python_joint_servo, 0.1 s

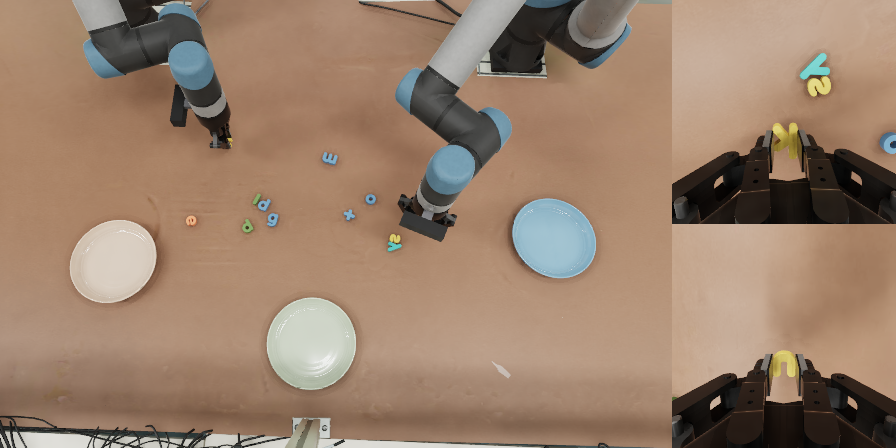R joints -158 -82 130 -139 -90 111, 340 -243 66, 0 0 -100, -100 -2 0, 20. L joints -221 -63 102 -129 -90 -20, 537 237 65, 0 1 -100, -37 -93 -1, 21. Camera 873 43 1032, -31 0 -95, -3 100 1
right.servo_j([-2.752, -1.423, 2.271, -2.418, -1.570, 1.935])
right.gripper.move(0.020)
left.servo_j([-3.857, -1.102, 1.785, -2.248, -1.568, -0.341])
left.gripper.move(0.021)

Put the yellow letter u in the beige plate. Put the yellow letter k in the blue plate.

right.servo_j([-2.834, -1.417, 2.231, -2.385, -1.570, 1.853])
right.gripper.move(0.000)
left.servo_j([-3.810, -1.140, 1.819, -2.245, -1.568, -0.294])
left.gripper.move(0.000)
